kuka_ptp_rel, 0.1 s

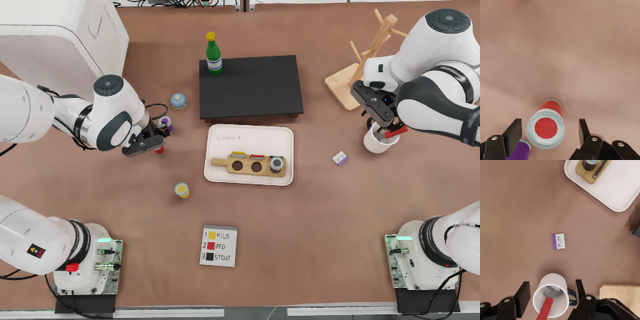R joints 33 -31 -1 -151 -1 120 -90, 307 -335 262, 0 0 -100, 83 56 0, 58. L joints -27 -1 -4 -160 -3 159 132, 331 331 68, 1 0 -100, -35 94 -1, 69. Camera -96 26 1037, 35 1 -94, -1 -100 -2

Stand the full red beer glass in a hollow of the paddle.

L: PTP_REL {A1 -0.01, A2 0.12, A3 0.01, A4 0.01, A5 0.01, A6 0.11, A7 -0.02}
L: GRIP(68.3)
